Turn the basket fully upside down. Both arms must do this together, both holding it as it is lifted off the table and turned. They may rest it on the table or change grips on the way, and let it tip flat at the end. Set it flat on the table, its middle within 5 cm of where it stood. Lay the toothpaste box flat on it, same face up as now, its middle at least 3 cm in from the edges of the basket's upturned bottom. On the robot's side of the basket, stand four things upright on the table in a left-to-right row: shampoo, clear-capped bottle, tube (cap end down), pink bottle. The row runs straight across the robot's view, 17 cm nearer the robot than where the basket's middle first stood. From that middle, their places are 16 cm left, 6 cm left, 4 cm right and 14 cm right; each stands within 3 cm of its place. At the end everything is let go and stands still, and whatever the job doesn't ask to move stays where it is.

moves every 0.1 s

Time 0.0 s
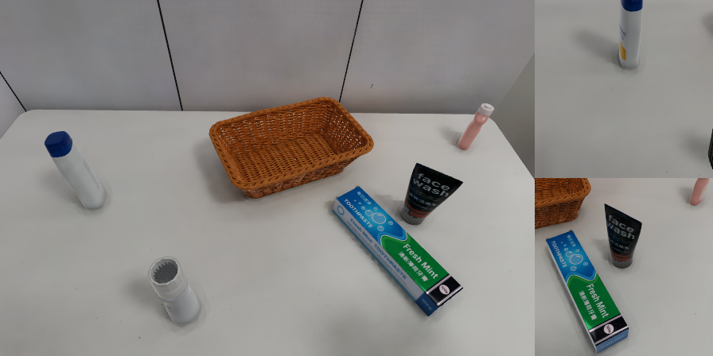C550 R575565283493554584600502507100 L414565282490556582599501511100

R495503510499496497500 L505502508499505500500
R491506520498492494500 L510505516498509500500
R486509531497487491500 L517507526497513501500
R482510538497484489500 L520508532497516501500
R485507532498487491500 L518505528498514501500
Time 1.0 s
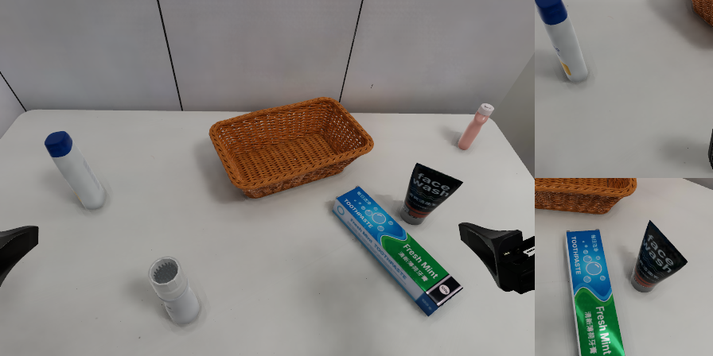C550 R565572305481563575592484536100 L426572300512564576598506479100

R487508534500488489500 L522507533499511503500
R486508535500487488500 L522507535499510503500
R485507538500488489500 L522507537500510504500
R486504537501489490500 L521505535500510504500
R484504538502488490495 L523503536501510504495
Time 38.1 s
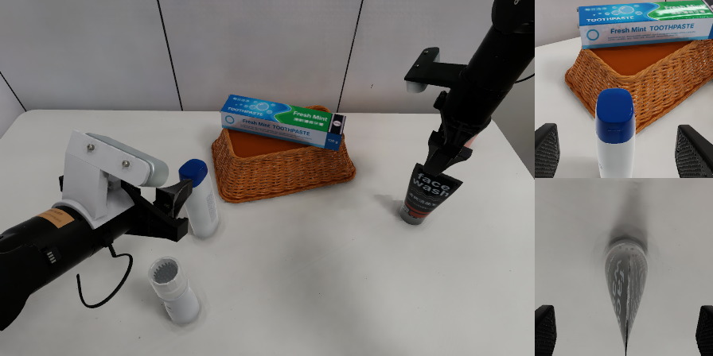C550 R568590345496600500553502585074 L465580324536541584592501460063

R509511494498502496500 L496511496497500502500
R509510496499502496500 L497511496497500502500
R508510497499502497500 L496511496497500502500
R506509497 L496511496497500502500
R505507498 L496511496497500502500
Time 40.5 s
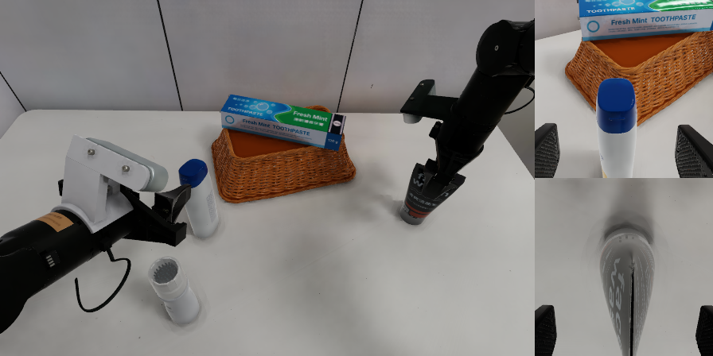C550 R571603343500600499555501583074 L465582323536543583592501460063

R501537502 L499504499
R500527502 L499504499
R500520502 L499504498
R500513501500500500460 L499504499
R500508500500500500460 L499504499
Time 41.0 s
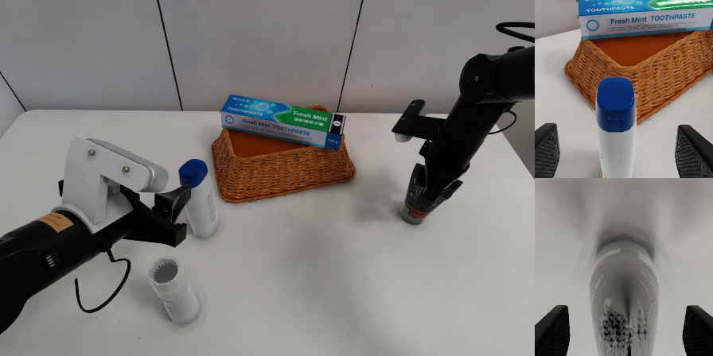C550 R571612344501600499556500583049 L465582323536543583592501460063

R500505499499500500460 L500504499
R500503499499500500461 L499504499
R500503499499500500466 L499504499
R500503499499500500467 L499504499
R500503499499500500467 L499504499
R500497499 L499504499
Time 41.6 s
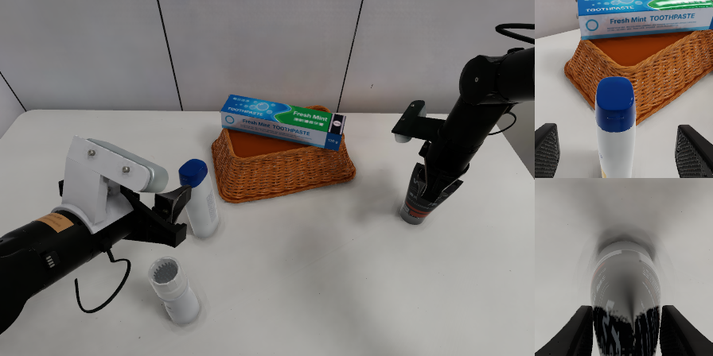C550 R571612344501600499556500583034 L465582323536543583591501460063

R500491499 L499503499
R500480498 L499503499
R500469500 L499503499
R500471502 L499503499
R499479503 L499503499
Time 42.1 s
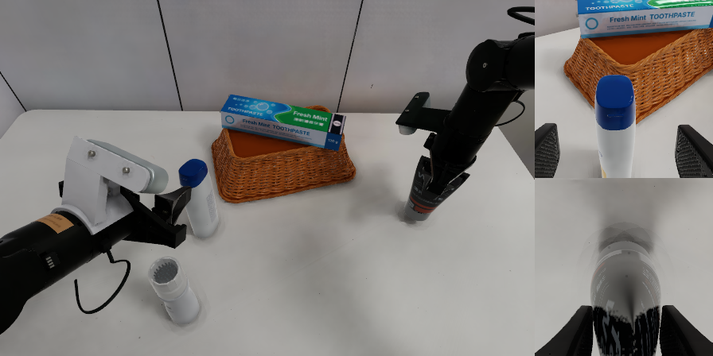C550 R571607343501600498556501583034 L465583323536544583591501460063

R499488503 L500502500
R499492503
R499492503
R499492503
R499492503
R499492503
R499492503
R499492503
R499492503
R499494502
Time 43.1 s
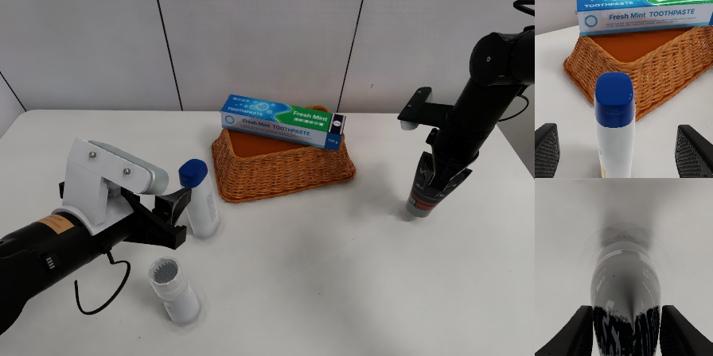C550 R571605344501600499556500583034 L465583322536544582591501459063

R499497501
hold
hold
R491494499
R482489497500501501490
R470489495500503501490
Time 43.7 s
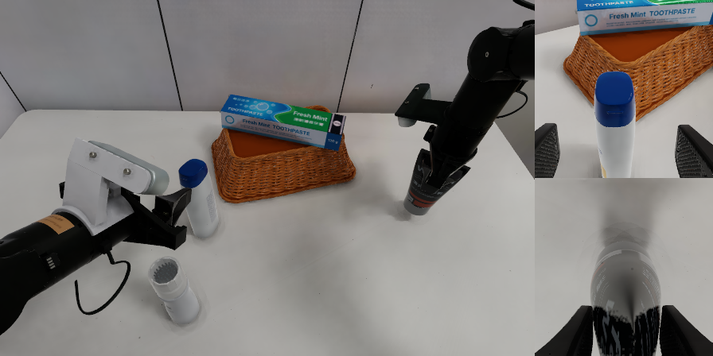C550 R570603343501600499556500583034 L465583323536544582591501459063

R461491493500503501490
R462495493500503500490
R461497492500504500490
R459498492500504501490
R459498493500504501490
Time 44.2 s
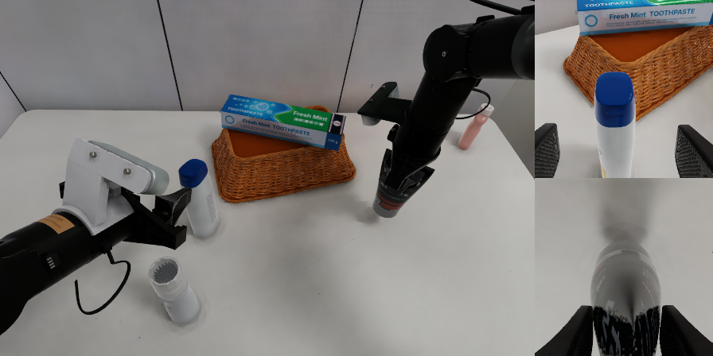C550 R554601340501600499559501580034 L465583323536544582591501459063

R458499493500504500490
R457501492500504500490
R458503491499504500490
R458508491498503500490
R458510491498504499490
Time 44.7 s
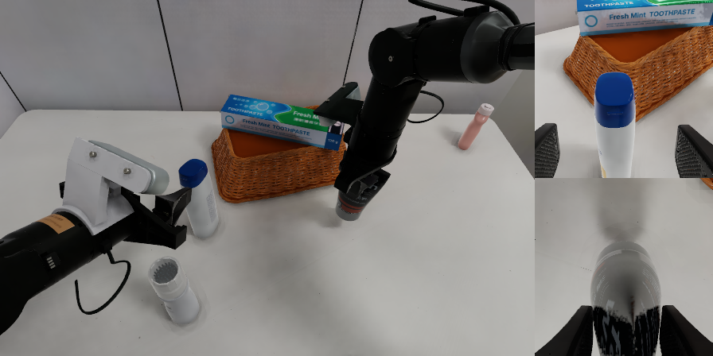C550 R535600337499600500563501578034 L465583323536544582591501459063

R463511492499503499490
R466516493499504499490
R468522494499503499490
R477528497
R486531499500502500490
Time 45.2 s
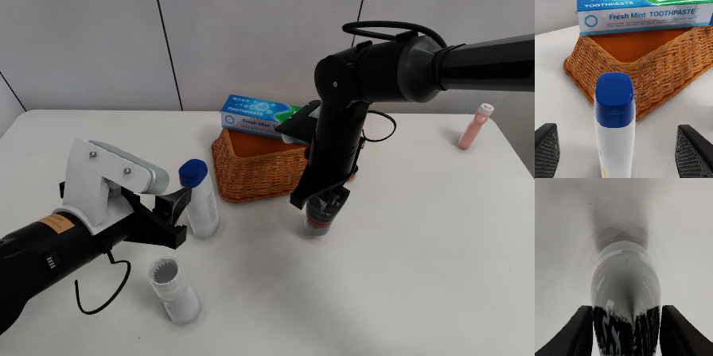C550 R523606333501600497566502575034 L465583323536544582591501459063

R494527501
R498524501
R500520499
R501517499
R501513499500500499525
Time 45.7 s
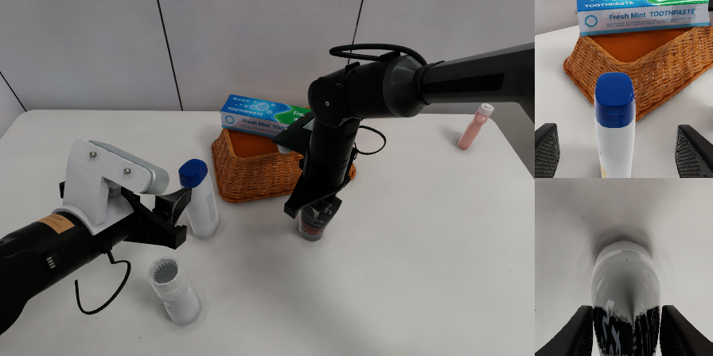C550 R522612334500600498567501574034 L465583323536544582591501459063

R501511498499500499525
R501511498499500499521
R502510497
R502510497
R502510497
R502510497
R502501497
R502493497
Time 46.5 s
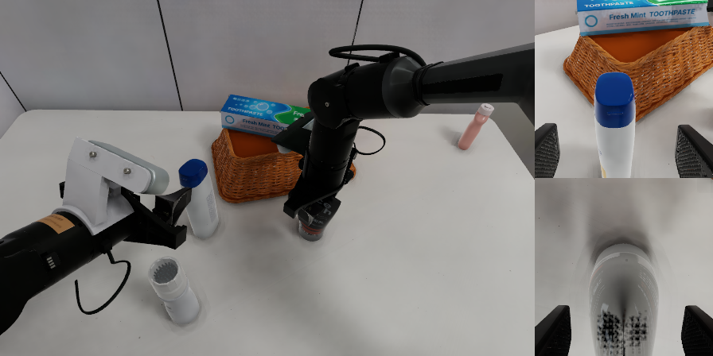C550 R521612334499600499567501574058 L465583323536544582591501459063

R502478497
R501464498500500500500
R501453498
R501448497
R501465496
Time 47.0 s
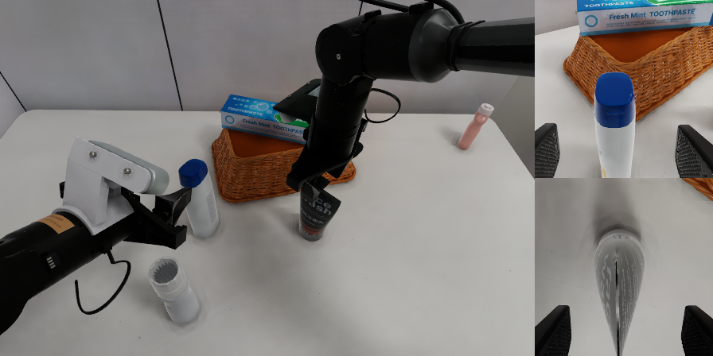C550 R522595335499600500567501574058 L465583323536544582591501459063

R501484496
R500499496
R499503497
R498503498
R498503499
R498503499
R498503499
R498504499
R498504499
R498503499
R499503499
R499503499
R504496503502502501500 L500501496497503500500
R510489506504506502500 L500501492493505500500
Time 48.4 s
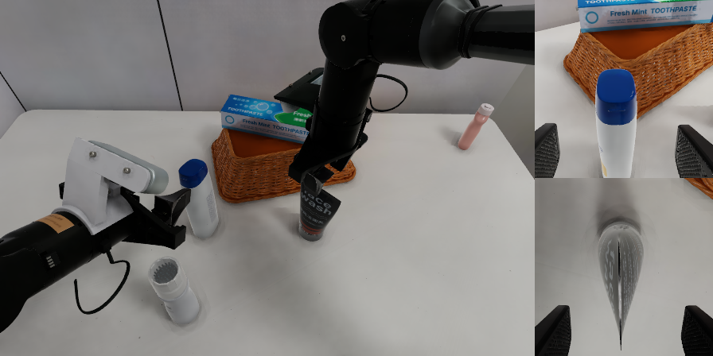C550 R522591334499600500568501574058 L464584322536546581591500459063

R522488513505511502500 L501500489492507500500
R534491518504515501500 L502498488492508501500
R535497519503514500500 L502498489494508502500
R537500520503514499500 L502498490494508502500
R537501521504515499500 L502498490495508502500
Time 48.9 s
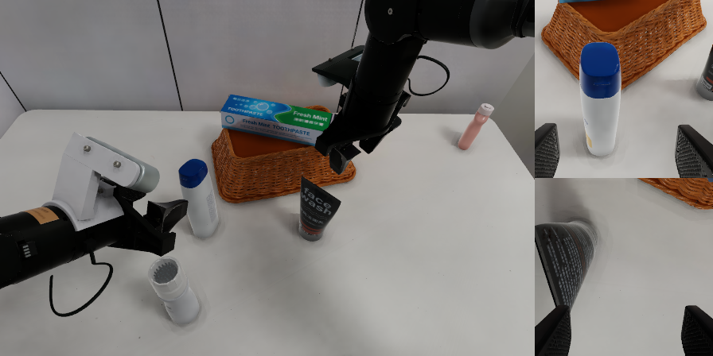C550 R534587341498600506580498560058 L464585318542556571588495452063

R536502521504515500500 L501498490495507502500
R538502522505515500500 L501498489494507503500
R539503522505516500500 L501498489494507503500
R537503521505515500500 L501498489494507503500
R538503522505515500500 L500499489494507504508
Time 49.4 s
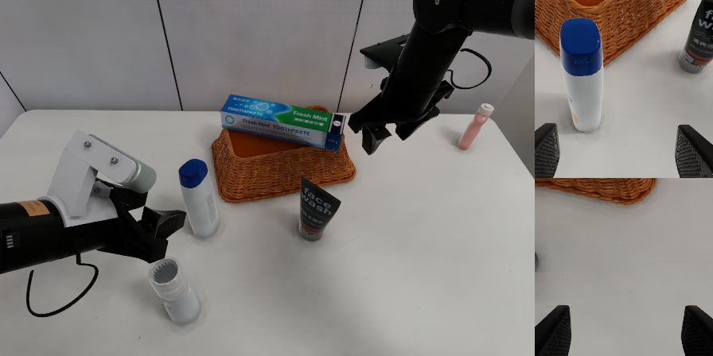C550 R548587349499599512591496542058 L465585314546564561584491447065

R539503522505515500500 L500499488494508505508
R537503522505515500500 L500499489495508505500
R537503524505515500506 L500499488495507506506
R538503525505516500506 L499499488495507506505
R536504524505515500500 L499499489495506506500
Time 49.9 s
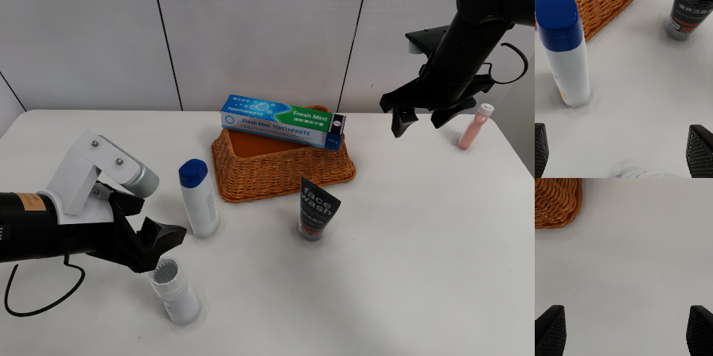C550 R561586356501598518597495523063 L465586310546572552580491441075

R537505525505515499500 L499499489494506506505
R538505526505515499500 L499499489494506506505
R537505525505515499500 L499500489494505506500
R538505524505515500500 L498501488494505506500
R539505524505515500500 L498502488494505507500
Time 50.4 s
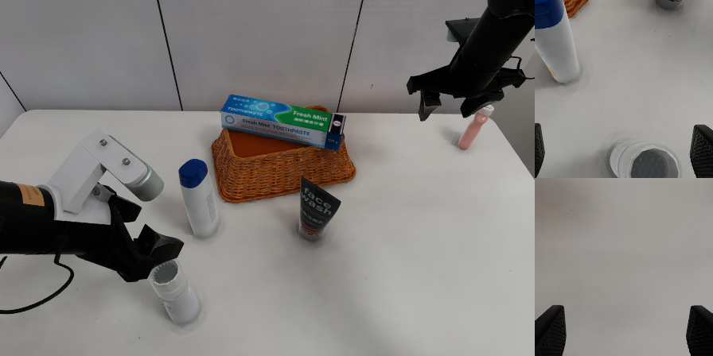C550 R577586366506597524600494500063 L464585306543580541577491436080

R538505524505515500500 L499502488494505507500
R539505524505515500500 L500503488494505508505
R540505525506516500500 L499504487494504508505
R538505524505515499500 L499504487494504508500
R539507524506515499500 L499505487494504509500
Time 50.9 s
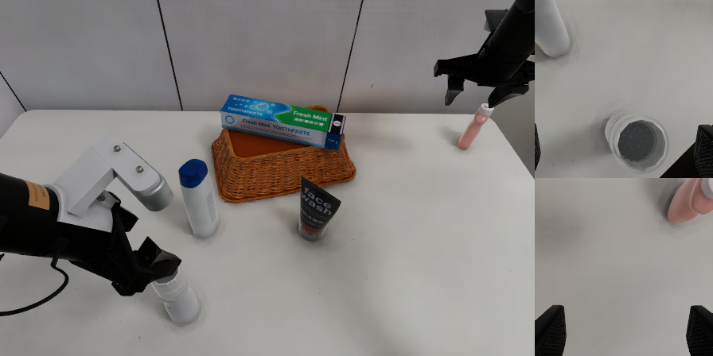C550 R591586375511595529597495478063 L464586302537587532574493433084

R539509525506515500500 L499505488494503509500
R539510524505514500500 L498505488494503509500
R536513523505514500500 L498506489495502509500
R532515519504512500500 L498506490495501509500
R527516516504511500500 L499505492496501508500
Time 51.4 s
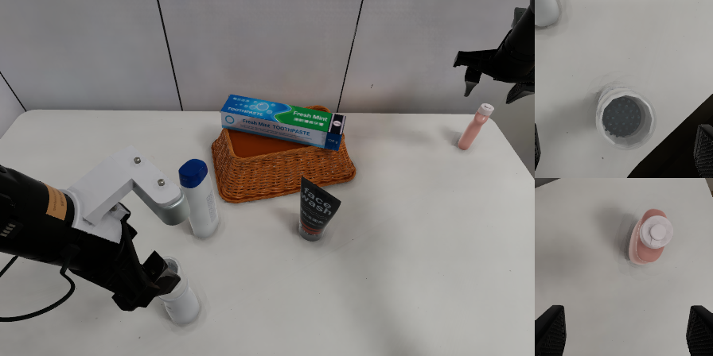C550 R604590383517593533592498460063 L464588298528593524574495433084

R523514514504509500500 L498504494497501507500
R518511512503507500500 L498503495498501506500
R513512509502505500500 L499504496499501506500
R510513507502504500500 L499505497499501505500
R508514506502504500500 L499505497499500505500
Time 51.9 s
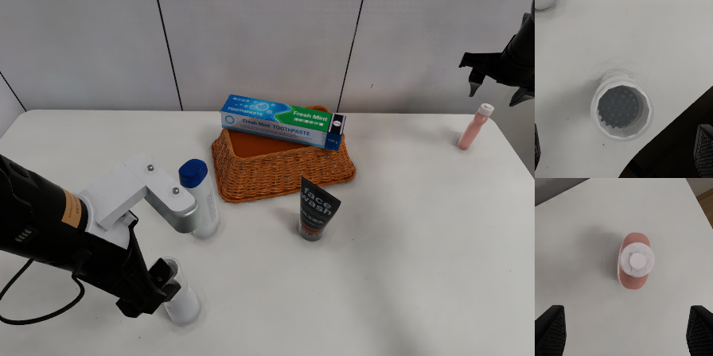C550 R609593387519592534588500452063 L464589296521595521574498433084

R508514506502504500500 L499504497499500505500
R508514505501503500500 L499504497499500505500
R508514504501503500500 L499504498499501505500
R508513504501503500500 L498503498499501505500
R506510503 L499502499499501504500
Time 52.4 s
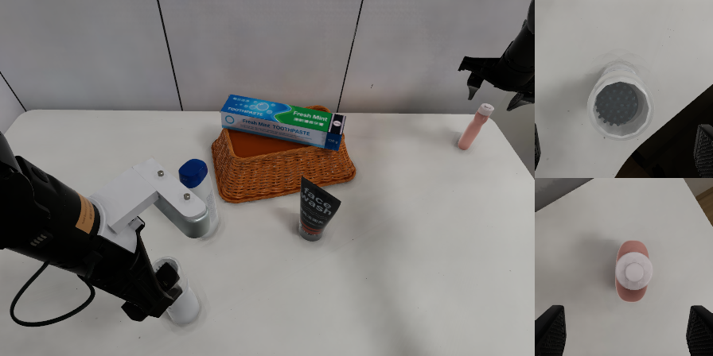C550 R610596388519592535586502449063 L464590295516597519575500434084

R505508502 L499501499
R504506502
R504506501 L498501499
R504507501
R504506501
R504506501
R504506501
R504506501
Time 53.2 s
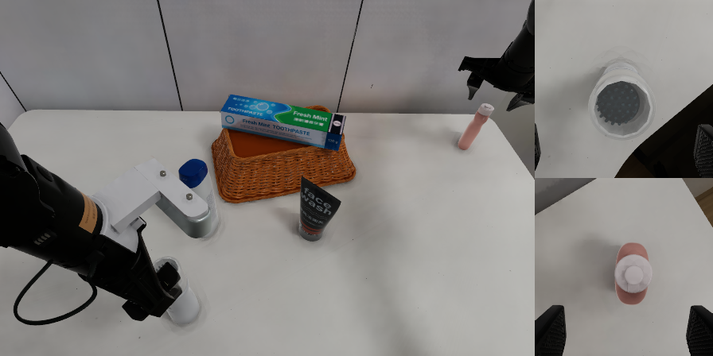C550 R610597388519592535585502448063 L464591296515597519575501434084

R504507501
R503506501
R502504501
R501502500
R501502500
R501502500
R501502500
R501502500
R501502500
R501502500
R501502500
R501502500
R501502500
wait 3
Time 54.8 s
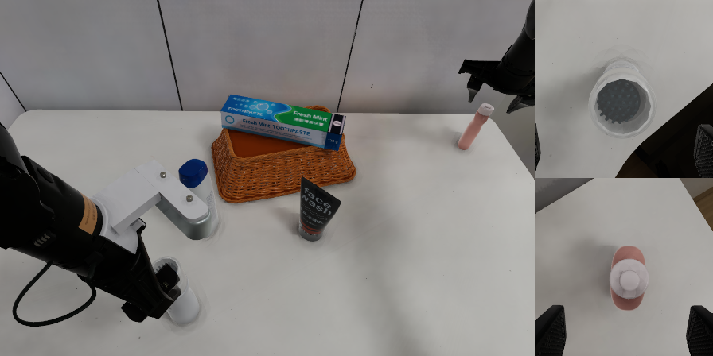C550 R611598389520592535585502448063 L463591295514597519575502433084

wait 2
R502510502500501500500 L502509501
R504520505500502500500 L503518503
R506532508500503500500 L505527506
R507539510500504500500 L507532509
R507536511500504500500 L507530510
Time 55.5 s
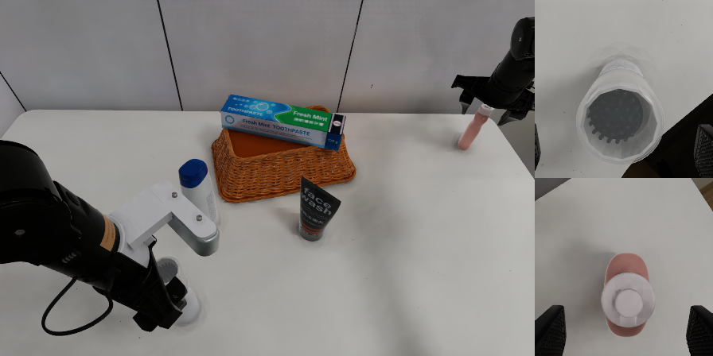C550 R613609391521592533584501445063 L464600295513598517574502433084

R506529511501504500500 L507526509502499498500
R505519509501503500500 L506518508502499498500
R504512507502502500500 L505513508
R503504505502502499460 L504507506501499498460
R502500503501501499460 L503503505501499498460
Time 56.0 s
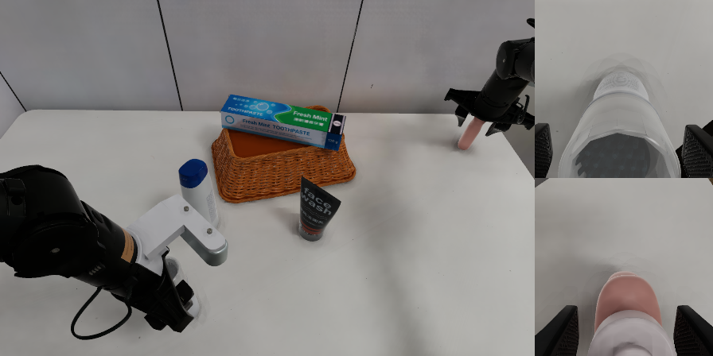C550 R615617393522592533582501442040 L465606297513598518574502432061

R501497502501501500460 L502501504501499498460
R499497502501500500471 L502501504501499498460
R499498502501500500475 L502501503501499499460
R499498501501500500475 L502500503501499499460
R499497502501500500475 L501500503501499499460
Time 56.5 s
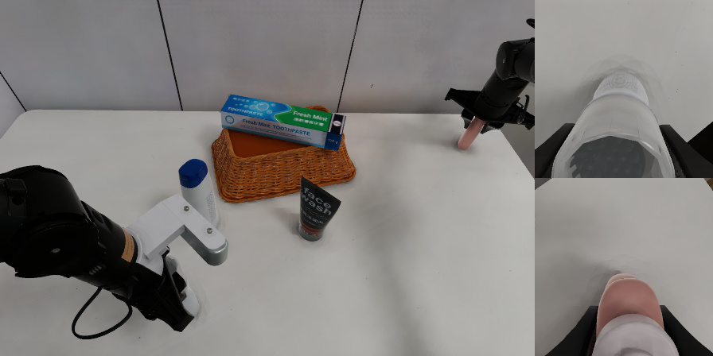C550 R615617393523592533581501442026 L465607297513597518574502433043

R499492501 L501495504
R499486501 L501489504
R499475501 L501478503
R499464500 L502467504
R499466501 L504471505502499497490
R498472503 L506480506502499496490
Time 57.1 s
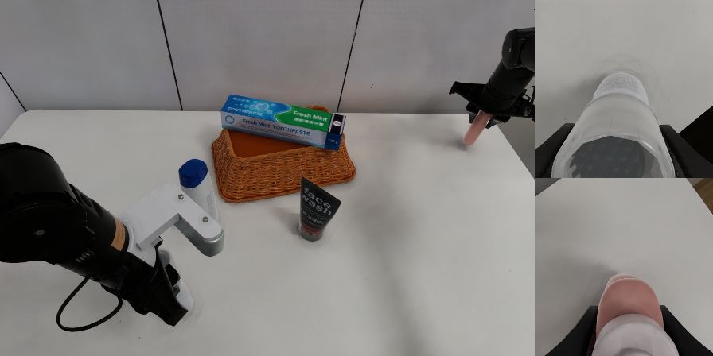C550 R615612393523592532581500441026 L464601297511598517574503433042

R497481503 L505489505502499497490
R497487502 L505491505502499497490
R497487502 L506491505502499497490
R497487502 L506491506502499496490
R497487502 L506491506502499496490
R497487502 L506491506502499496490
R497487502 L506491506502499496490
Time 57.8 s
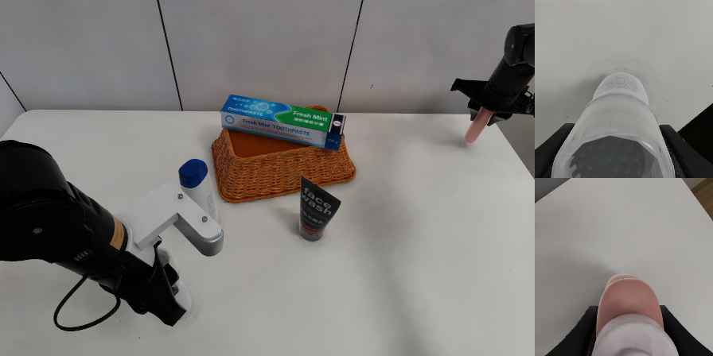C550 R615611393523592532581500441026 L464600296511598517574503432042

R497489502 L506491505502499496490
R498490502 L506491505502499496490
R498491502 L506491505502499496490
R498491502 L506492505502499496490
R498491502 L506492505502499497490
R498491502 L506492505502499496490
R498492502 L506492505502499496490
R499494502 L506492506502499497490
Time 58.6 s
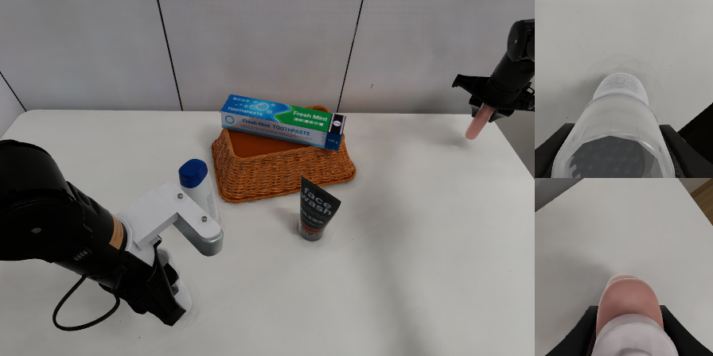C550 R615609393523591533581501441026 L464600297511598517573503432042

R499497501 L506492505502499496490
L506492505502498496490
L506492506502499496490
L506492505502499496490
R492495493499496500490 L507485506502501497490
R484491487499491500490 L508477507502502497490
R474492479499487500490 L512472512502504497490
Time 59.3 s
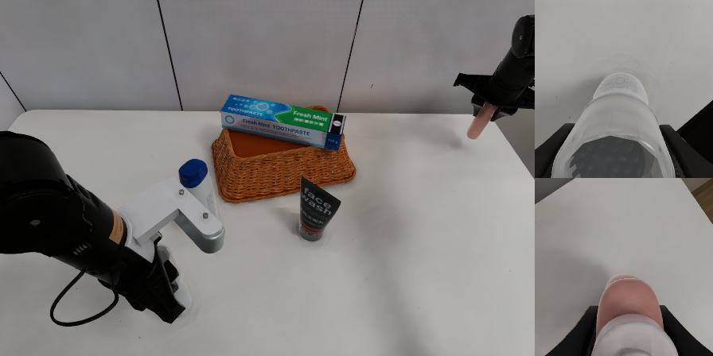C550 R614607391522592533583500444026 L464599297511598517572504431042

R466495477501484500490 L514471516502505496490
R465499477501484500490 L515473517502505496490
R464501476501484500490 L518478520502505497490
R464502475501484500490 L520482523501506498490
R464502474501484500490 L522484526501507498490
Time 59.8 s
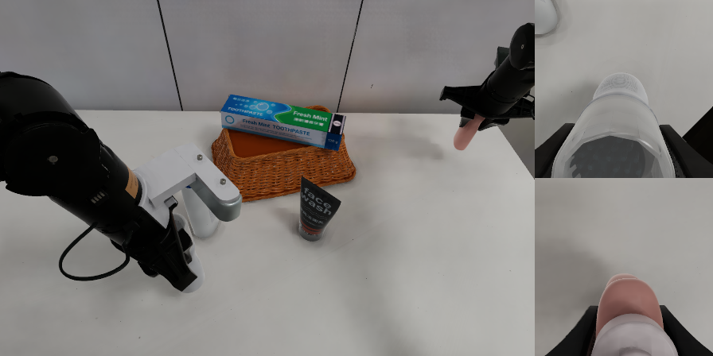C550 R600604379513592537593501464026 L470590304514598517565504424042

R474503483501488500490 L517487520501505497490
R474503483501489500490 L518489520501505497490
R471504479501488499490 L519491523501505497490
R466504474500486499490 L523490527501507498490
R474504482500489500490 L518491521501505497490
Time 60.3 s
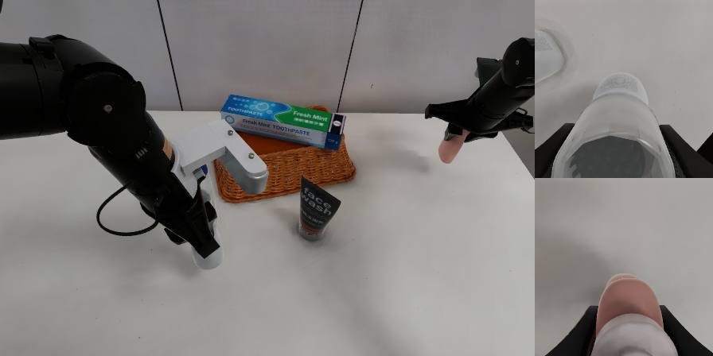C550 R589604370508592539598500481026 L476589312515598515558504419042

R474504482501489500490 L518492521501505497490
R471504478501489500490 L519493523501505497490
R466504473500487500490 L523493528501507497490
R474504481500490500490 L518493521501505497490
R474504481500490500490 L518494521501505497490
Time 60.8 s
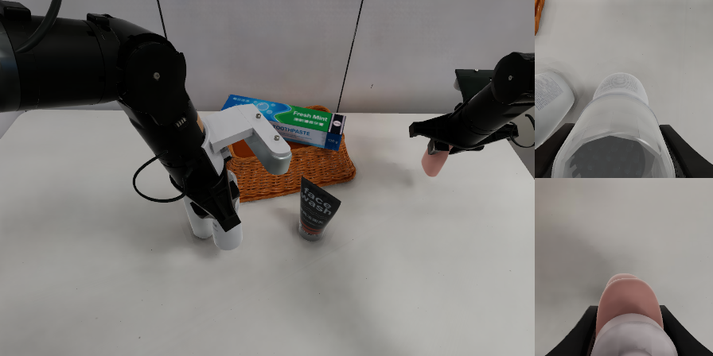C550 R580604362502592540600500495026 L482589319516598513551503414042

R471504478501489500490 L519496523501506497490
R466505472500487500490 L522497527501507497490
R474505480500490501490 L517496521501505496490
R474505480500490501490 L516499519501505496490
R472505477500490501490 L516502519501505497490
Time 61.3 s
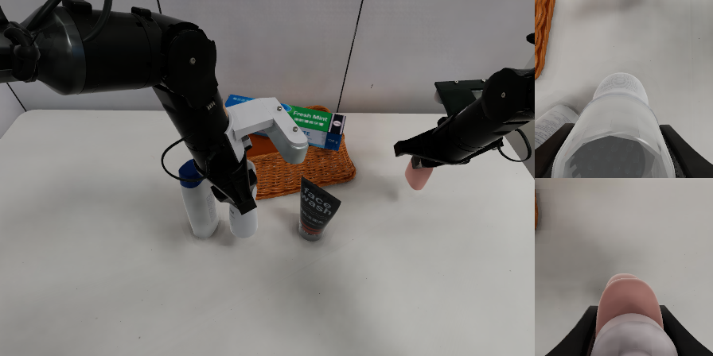C550 R569604353495592540599500511026 L489592327518598511543502410042

R467505472500488501490 L518505522501507497490
R475505479500491500490 L514502517501504497490
R475507479500491500490 L511504514501504496490
R472508477500490501490 L510507512501504496490
R468510473500488501490 L511510514502505496490
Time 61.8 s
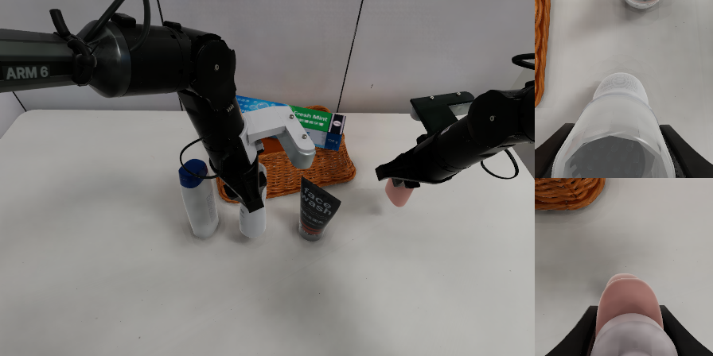C550 R559605344490592539597500524026 L492597331518598507536501407042

R466514471500487501490 L511512513503505496490
R467518472500488501490 L510512512504504496490
R475516479500491501490 L508507511503502495490
R484521486500493500490 L506508509503500496490
R491527491500495499490 L505509507502499496490
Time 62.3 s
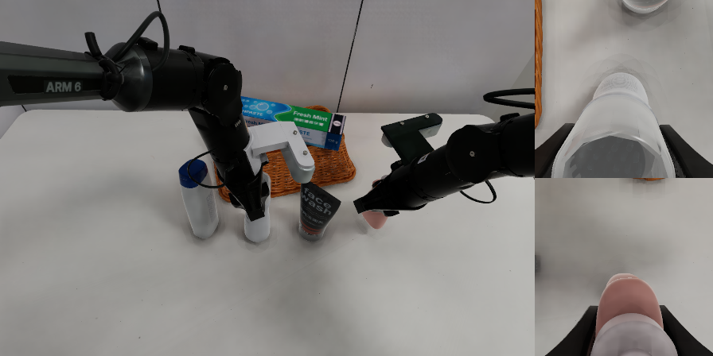C550 R548609335483591537592501539026 L493604333519598507529501404042

R495530494500497499490 L505508507502498496490
R498530495 L505506506502498496490
R499523496 L505504506502498497490
R500519496 L504506506502498497490
R500514496498500499529 L503506506501498497529
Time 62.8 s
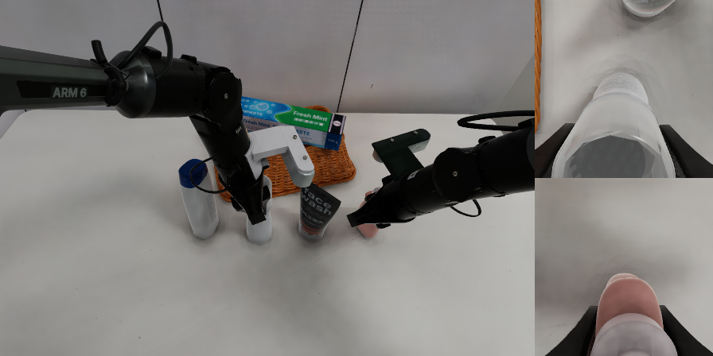C550 R546616335482591538591500541026 L494607333520598508529501404042

R500512495498500499529 L502505506501498498529
R500510495498500499523 L502505505501499498524
R500510495 L501502504501499498505
R501510494 L502499504
R501510494 L502499504
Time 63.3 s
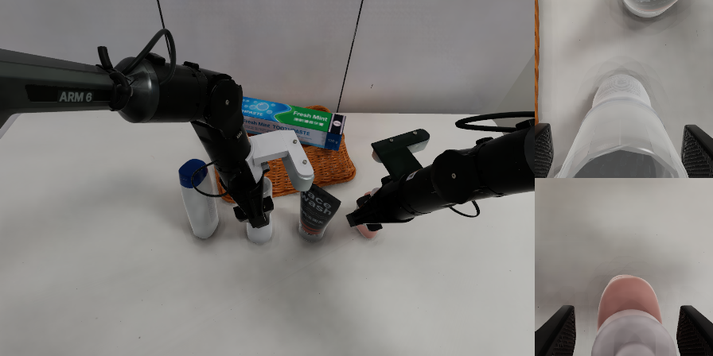C550 R546617335482590539591500541053 L494609333521598508529502404070

R501510494 L502498504
R502500491 L500489503
R503490488497500500500 L498479503
R506471483 L495463501
R508457479 L492448500
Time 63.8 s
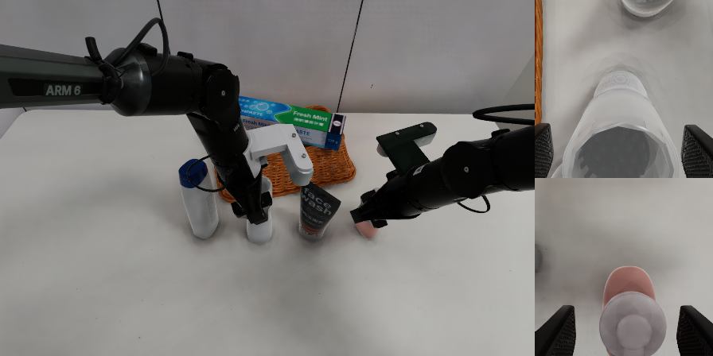C550 R547612334482590539591500541053 L494605333521597508529502404070

R510449474497500499500 L489438496502498498500
R510445473497500499500 L486435493502498498500
R511444472 L483436489502498498500
R511444471 L482437486502498498500
R508464479 L487456491502498498500
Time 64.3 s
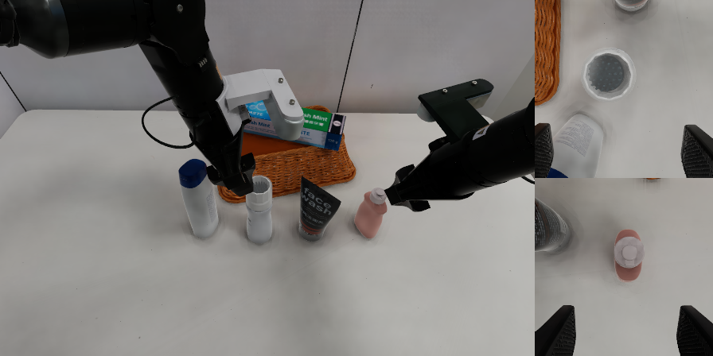C550 R550586324481591538591501541053 L488580328522597509529503404070

R505484487 L493475497501498498500
R502499494 L498489502
R501502497 L499493503
R501502499 L500493503
R501502499 L500493503
R501502499 L500493503
R501502499 L500493503
R501502499 L500493503
